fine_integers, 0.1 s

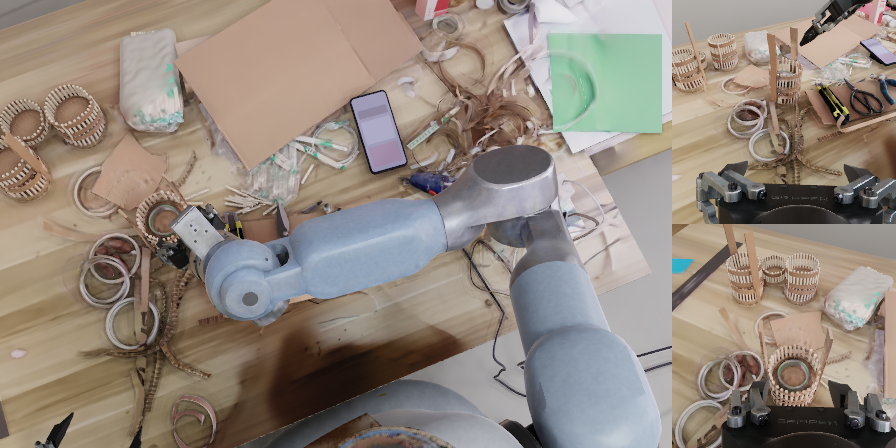R 512 68 197, 62 19 -77, 30 -96 0, 63. L 295 282 185, 60 -48 -64, -62 -78 1, 103. Camera 106 4 1322, 25 -13 -96, -47 -88 0
51211,6793,19713,-28274,-4276,-10318,6328,29534,28157,18549,24690,-8538,11547,10303

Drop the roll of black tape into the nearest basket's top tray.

51370,6800,19939,-28258,-4291,-10372,6214,29551,28177,18549,24703,-8541,11558,10331
